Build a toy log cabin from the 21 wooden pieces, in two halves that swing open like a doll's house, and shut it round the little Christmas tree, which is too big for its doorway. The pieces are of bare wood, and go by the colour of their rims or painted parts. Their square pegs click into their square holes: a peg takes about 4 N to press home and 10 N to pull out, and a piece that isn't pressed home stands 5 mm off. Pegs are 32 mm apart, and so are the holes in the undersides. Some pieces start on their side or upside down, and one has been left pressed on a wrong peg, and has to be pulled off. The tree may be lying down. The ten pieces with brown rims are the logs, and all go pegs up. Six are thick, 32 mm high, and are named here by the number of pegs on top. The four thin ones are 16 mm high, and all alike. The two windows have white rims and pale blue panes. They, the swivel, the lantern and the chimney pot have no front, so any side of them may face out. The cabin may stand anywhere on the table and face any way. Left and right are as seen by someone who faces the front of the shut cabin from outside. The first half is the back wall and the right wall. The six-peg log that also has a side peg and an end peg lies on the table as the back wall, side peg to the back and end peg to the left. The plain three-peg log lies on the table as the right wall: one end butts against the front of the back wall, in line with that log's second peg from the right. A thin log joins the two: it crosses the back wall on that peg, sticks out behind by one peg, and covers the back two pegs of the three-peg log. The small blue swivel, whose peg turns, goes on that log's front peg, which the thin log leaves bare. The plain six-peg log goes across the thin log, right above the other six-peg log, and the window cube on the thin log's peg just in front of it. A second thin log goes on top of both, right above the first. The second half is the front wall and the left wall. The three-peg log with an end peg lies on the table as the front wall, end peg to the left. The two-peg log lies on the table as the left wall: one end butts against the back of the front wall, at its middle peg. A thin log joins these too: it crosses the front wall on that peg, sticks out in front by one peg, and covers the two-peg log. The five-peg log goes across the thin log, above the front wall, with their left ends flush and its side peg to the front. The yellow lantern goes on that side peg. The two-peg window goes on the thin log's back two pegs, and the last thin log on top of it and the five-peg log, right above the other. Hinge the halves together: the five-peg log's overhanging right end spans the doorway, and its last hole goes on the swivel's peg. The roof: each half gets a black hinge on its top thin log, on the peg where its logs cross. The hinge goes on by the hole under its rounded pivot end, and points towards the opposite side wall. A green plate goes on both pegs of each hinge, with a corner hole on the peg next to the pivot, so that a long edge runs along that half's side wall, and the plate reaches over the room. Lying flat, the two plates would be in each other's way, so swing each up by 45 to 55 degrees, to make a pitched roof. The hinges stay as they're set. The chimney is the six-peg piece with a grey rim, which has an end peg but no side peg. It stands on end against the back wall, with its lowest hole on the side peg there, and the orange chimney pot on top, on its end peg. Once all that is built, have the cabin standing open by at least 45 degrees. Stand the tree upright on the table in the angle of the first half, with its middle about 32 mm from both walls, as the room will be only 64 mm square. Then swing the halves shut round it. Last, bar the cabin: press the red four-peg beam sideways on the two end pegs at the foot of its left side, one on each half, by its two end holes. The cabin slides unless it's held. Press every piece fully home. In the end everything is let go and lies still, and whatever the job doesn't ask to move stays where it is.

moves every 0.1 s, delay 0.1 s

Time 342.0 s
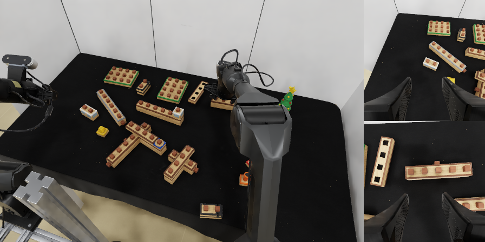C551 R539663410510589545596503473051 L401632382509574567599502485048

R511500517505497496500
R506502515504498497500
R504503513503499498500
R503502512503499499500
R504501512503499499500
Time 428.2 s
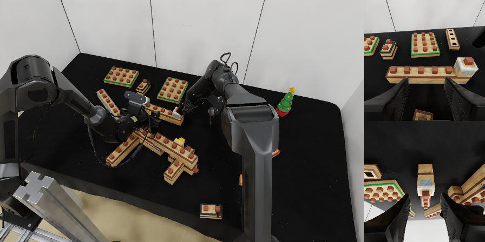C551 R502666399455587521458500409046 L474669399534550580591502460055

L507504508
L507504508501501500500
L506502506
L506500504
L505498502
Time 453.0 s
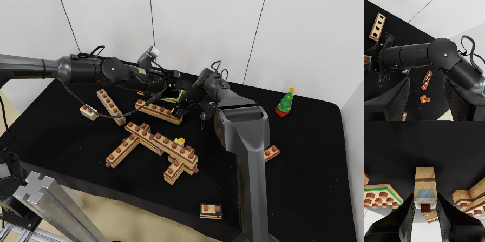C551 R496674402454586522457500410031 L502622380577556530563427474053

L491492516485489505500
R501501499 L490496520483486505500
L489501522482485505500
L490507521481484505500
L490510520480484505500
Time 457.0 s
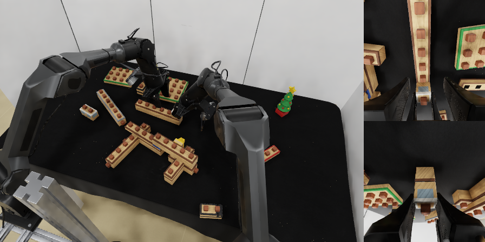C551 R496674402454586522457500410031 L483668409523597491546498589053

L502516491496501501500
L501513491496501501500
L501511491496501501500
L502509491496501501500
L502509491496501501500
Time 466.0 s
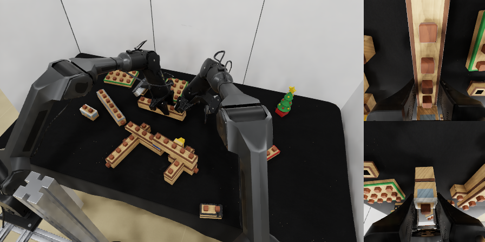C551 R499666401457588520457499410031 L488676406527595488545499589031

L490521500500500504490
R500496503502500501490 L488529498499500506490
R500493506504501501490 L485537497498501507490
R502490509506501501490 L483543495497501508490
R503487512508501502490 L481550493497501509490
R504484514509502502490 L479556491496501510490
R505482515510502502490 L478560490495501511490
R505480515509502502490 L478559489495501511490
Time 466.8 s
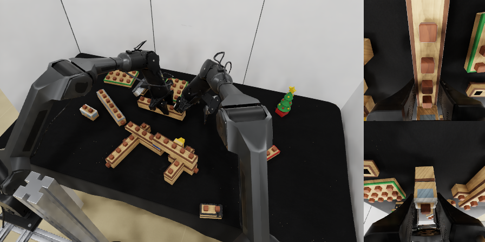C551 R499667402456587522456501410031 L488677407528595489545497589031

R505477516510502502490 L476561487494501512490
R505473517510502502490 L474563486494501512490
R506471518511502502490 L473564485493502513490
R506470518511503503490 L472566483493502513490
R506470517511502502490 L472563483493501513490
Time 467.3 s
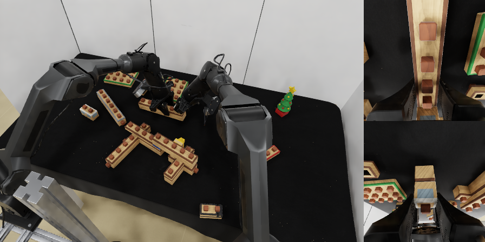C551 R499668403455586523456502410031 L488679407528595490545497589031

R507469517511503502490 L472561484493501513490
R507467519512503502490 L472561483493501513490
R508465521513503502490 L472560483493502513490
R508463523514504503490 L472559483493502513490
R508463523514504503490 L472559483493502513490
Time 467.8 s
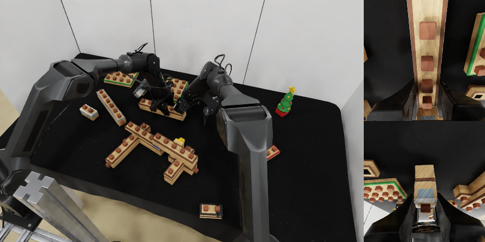C551 R499668403455586524457502410031 L489679407528595490545496589031

R508463522513504502490 L472559483493502513490
R508463522513504502490 L472559483493502513490
R508463522513504502490 L472559483493502513490
R508463522513504502490 L472559483493502513490
R508463522513504502490 L472559483493502513490
R508464521512504502490 L472559482492502513490
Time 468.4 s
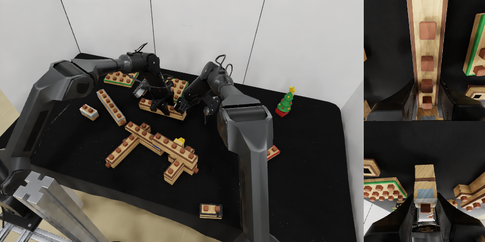C551 R499668404454585525457503410031 L489679408529595491544495590031

R507465519511504501490 L471560481492503514490
R507467515510504501490 L471561478491503514490
R507470512508505501490 L470562476490503515490
R506471510507504501490 L470563474490503515490
R506471509507504501490 L470563473489503515490
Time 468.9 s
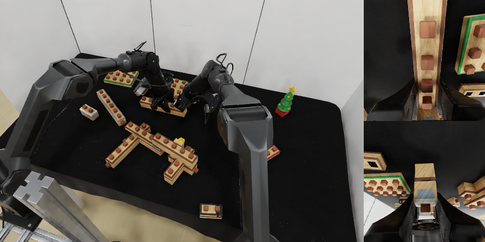C551 R499666406453584528458506410031 L489678410530595494543492590031

R506472509507504501490 L470563473489503515490
R506472508506504501490 L470563472489503515490
R506472508506504501490 L470563472489503515490
R506472508506504501490 L470563472489503515490
R506472508506504501490 L470563472489503515490
R505472508506504501490 L470563472489503515490
R505472508506504501490 L470563472489503515490
R504472507506504501490 L470563472489503515490
R505472507506504501490 L470563472489503515490
R505472507506504501490 L470563472489503515490
R505472507506504501490 L469563472489503515490
R505472507506504501490 L469563472489503515490
R505472507506504501490 L470563472489503515490
R505472507506504501490 L469563471488503515490
R504472506506504501490 L469563471488503516490
R504473506506503501490 L469563471488503516490
R500500500500500500490 L500500500500500500490
hold
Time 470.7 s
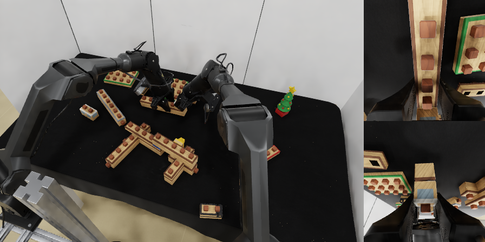C551 R499664408454583531457510410031 L490676413532595497543488589031

R501502499 L495513494497500503490
R500515494495500500490 L492524488495500506490
R497533491490500500490 L488536484492500508490
R494546489487500500490 L484546481490499510490
R493551489486500500490 L482550480489500511490
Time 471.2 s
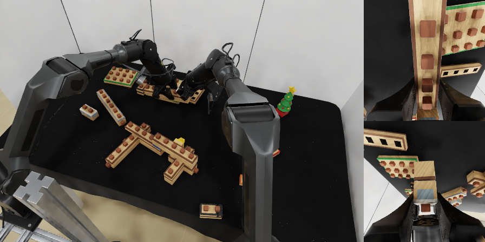C551 R501653411454580539457518411031 L493666416539592503542479588031

R494550489487500500490 L482550480489500511490
R495549489487500500490 L482548480489500511490
R496545489488500499490 L484545481490500511490
R498539490490499499490 L485540482491499510490
R501531492492499499490 L487535483492499509490
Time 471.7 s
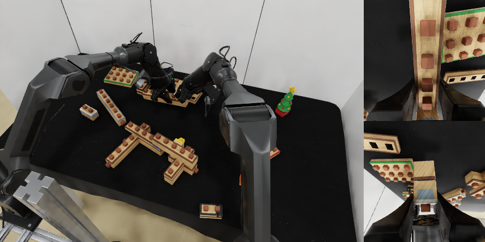C551 R498659409452581535456512411031 L490671414535594499544485589031

R503524493494499498490 L489529486493499508490
R504519494496499498490 L490524487494499507490
R505516495497499497490 L491522488495499506490
R505514496498499497490 L492520489495499505490
R505513496498499498490 L492520489495499505490
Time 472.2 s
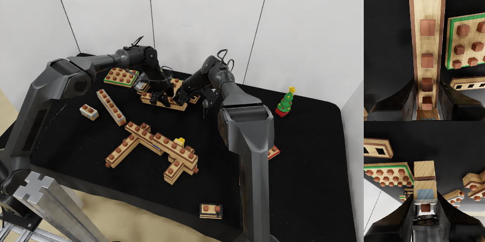C551 R497661409452581533456509411031 L489674413532595497544488589031

R505512496498499498490 L492519490496499505490
R505510497498499498490 L492518490496499505490
R505508498 L493517491496499505490
R505506499 L494514493497499504490
R505502500 L495510495498499503490
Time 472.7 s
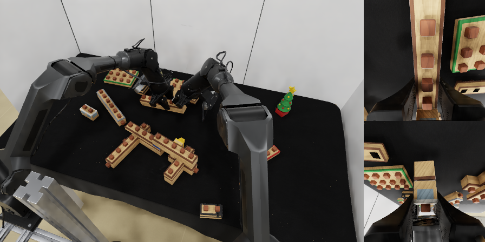C551 R497663408452582531456507411031 L489676412531595495544490589031

R504502500 L495510495497499503490
R504502500 L495510495497499503490
R508512495499496496490 L492507499498499503490
R512522489496493493490 L490504503499499503490
R515531484494491491490 L487501507500500503490
R519541479492488489490 L484497510501500503490
R518539480492489489490 L485497509501500503514
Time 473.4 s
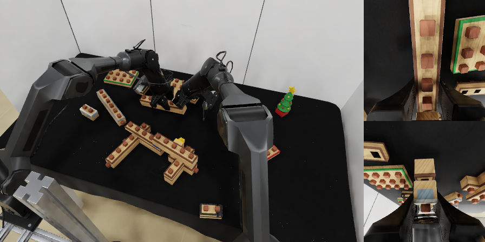C551 R497663407452582530458509410031 L489677412530595496544490589031

R518537482492491491490 L486497508500500502506
R518536483492493491490 L486497508
R508530482492493494490 L490493509
R500526481492493496490 L493491509
R497525481492493497490 L495490509
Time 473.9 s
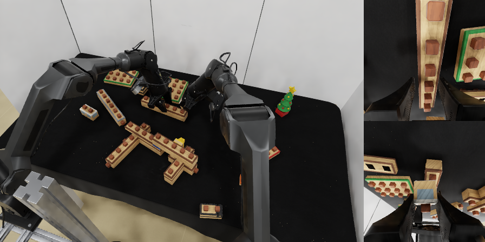C551 R503667407457586529461511409031 L486679412527596494543494590037

R497521484493494497490 L497490507
R499521485493496497490 L496494502501500501513
R501528481490497496490 L495498498499500503513
R501526482491497497490 L497499498499500502507
R503531479489497496490 L498502497498499503500
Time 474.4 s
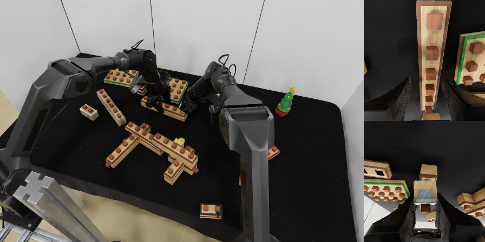C551 R503669406458587526463510407031 L483679412524597493545496589049

R504536477487497495490 L498503497497499503500
R505540475486498495490 L498504496497499503500
R505539475486498496490 L499505496498499502500
R506542474485498496490 L499506496497499502500
R506543473484498496490 L499507495497499503500
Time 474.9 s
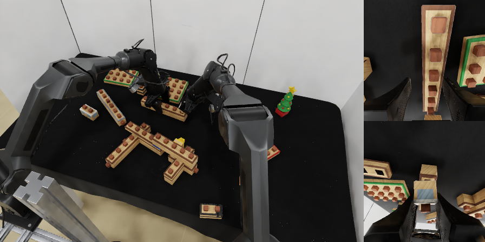C551 R503669406459587526464510407031 L483679412522597491545498590050

R507545472484498495490 L498508493497499503500
R508548470483498495490 L497509492496500503500
R508550470483497495490 L497510492496500503500
R509551469482497495490 L497510491496500504500
R509550469482497495490 L497510491496500504500
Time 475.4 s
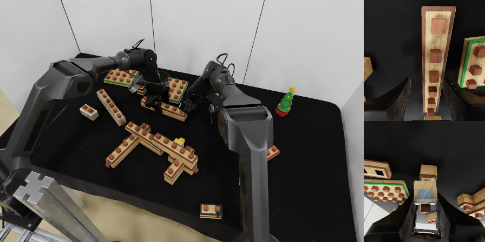C551 R503669406459588525464510407031 L482679412521597491544499590050

R508550469483498495490 L498510491496500503500
R508550469483498495490 L498509492496500503500
R509551469483498495490 L499509492496500503500
R509550469483498495490 L499508492497500502500
R508550469483498495490 L499508492497500502500
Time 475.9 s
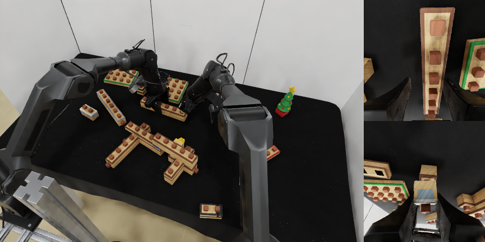C551 R503669406459588525464510407031 L482680411520597490544501590050

R508550469483498495490 L499507493497500502500
R508550469483497495490 L499507493497500502500
R509550469483497495490 L499506493
R509550469483497495490 L500504494
R509550469483498495490 L500502496
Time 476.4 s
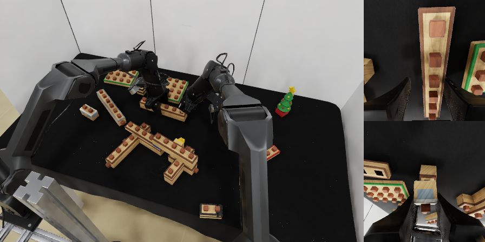C551 R503669406459588525464509407031 L482681411519597488543502590050

R509550469483498495490 L500501496
R509550469483498495490 L500501497
R509550470483498495490 L500501498
R509550470483497495490 L500501498
R506538478488499497490 L501500499
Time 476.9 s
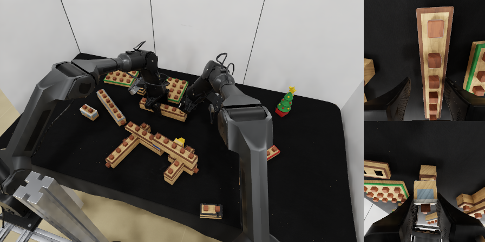C551 R503669405459588524464509407031 L481681410518598487544503590050

R504527486492500498490 L502500502
R503518493495501499490 L503499504
R501511498498502500490 L503499505
R501508500499503501490 L503497506
R501503499498503501490 L503496507
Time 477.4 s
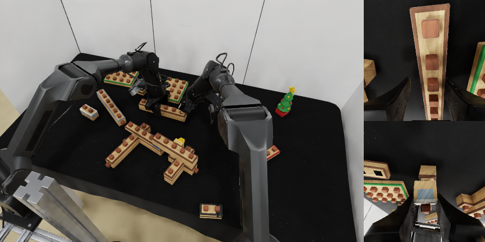C551 R503669405459588524464509407031 L481683409517597485544506589050

R501498498497502501490 L503495507503499498500
R501494498497502500490 L503494508503499498500
R501494499 L504494508503499498500
R502491502 L503493510504499497500
R501488504 L504492511504499497500
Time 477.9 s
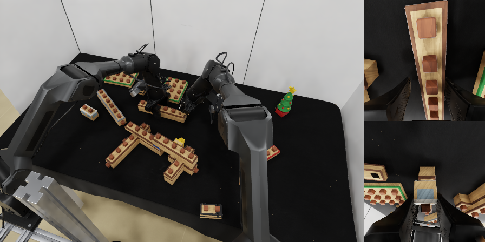C551 R503669404460589521464505407031 L481684408515597483545508589050

R501485505 L504492511504499497500
R500483505502502501490 L503493510504499497500
R500482505503502501490 L502495509503499498500
R500482506503502501490 L501496507502499498500
R500483506503502501490 L501496505
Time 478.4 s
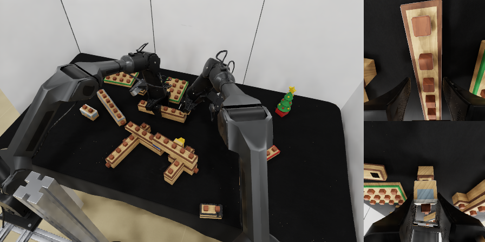C551 R503668403460589520464504407031 L482683409517597485545506589050

R500484506503502501490 L500498503
R500485506503502501490 L500498502
R500485506504502501490 L500498501
R500485506504502501490
R500488506503501501490
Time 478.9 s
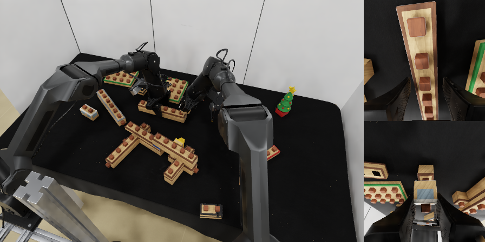C551 R503666404460589521463505407031 L482682410517597486544505589050

R500493504
R500497503
hold
hold
hold
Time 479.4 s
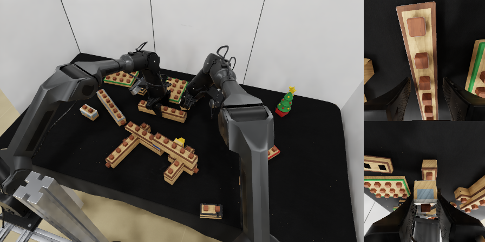C551 R503664405460589523462507408031 L482682410517597486544505589050

hold
R502493500500501502490 L498489501501500499500
R502484500500501503490 L497478503502499499500
R506488501502505509490 L494468504504505498500
R511494502504509515490 L492464503505510497500
R518504503505514518490 L493476499505517498500
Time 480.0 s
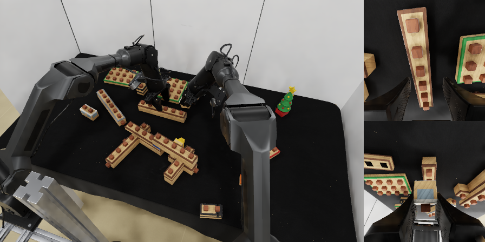C551 R505661404453584526456504410031 L482671413522597492549496587050

R523509506506517517490 L494489496505521499500
R529511506506519513490 L496500494504524500500
R534510505506521511490 L497504494504525501500
R536516502505521508490 L498504495504524500500
R536522500504520505490 L499503495503522500500
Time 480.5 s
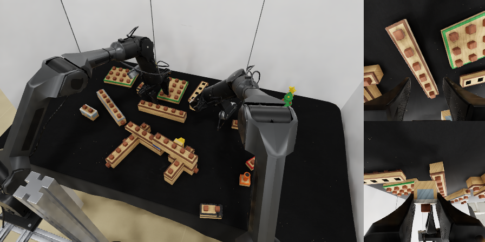C551 R516666405448574543436499423031 L481668414522597493571489569050

R529520499503516503490 L499503495502517501500
R519525500502511501490 L499502495503518500500
R511531500502506500490 L500502495503521500500
R506526499501503500490 L500502495502517500500
R504520497 L501502495503517500500
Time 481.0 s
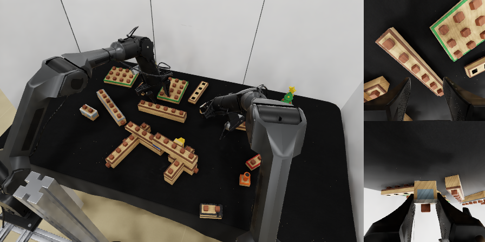C551 R523674405453571553426501433031 L481668413522597493586484548050

R504512497 L501501495503519500500
R503508498 L502501494504523499500
R503508497 L502501494505525499500
R503508497 L502500494505525499500
R502507498 L503500493505525499500
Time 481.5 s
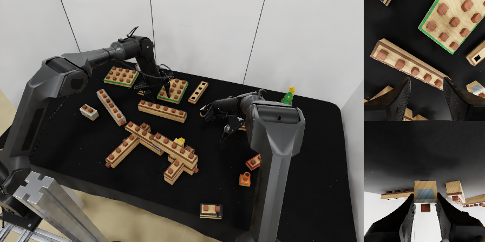C551 R524676405453571553425501434031 L481668413522597493596480521050

R501505499 L503501493505526499500
R501503499 L503501493505526499500
L503501493505526499500
L504501492505525499500
L504500492505525499500
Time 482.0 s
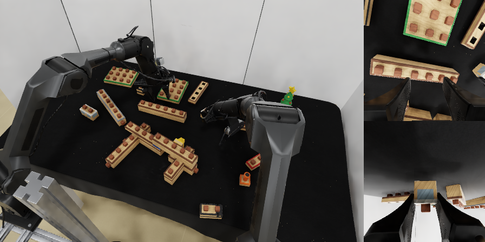C551 R524677404454571553425500434031 L482667413522597494596477483050

L504500492505526499500
L503501492505526499500
L503501493505526499500
L503501493505525499500
L503501492504525499500
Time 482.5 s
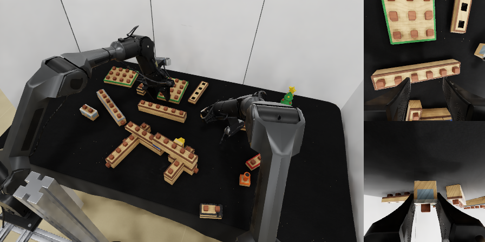C551 R524677404454571553425500434031 L482667413523597494585477453050

L504500492505525498500
L504500492505526498500
L505500492505526498500
L505501492505525499500
L505501492505525499500
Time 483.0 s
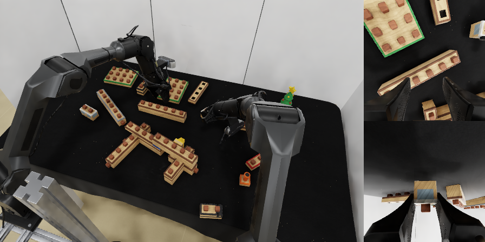C551 R524677404454571553425500434031 L483667412523597494564480426050

L504500492505525499500
L504500493505526498500
L504500493505526498500
L504499493505525498500
L504499493505525498500
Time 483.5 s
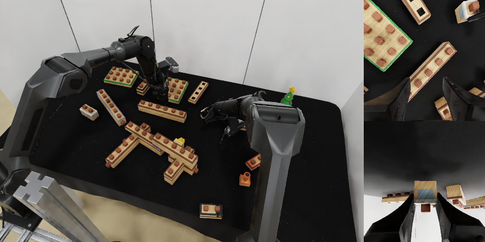C551 R524677404454571553425500434031 L484666411524597494534486407050

L505499493505525498500
L505499493505525498500
L505498493506525498500
L506498494506525498500
L506498494506525498500
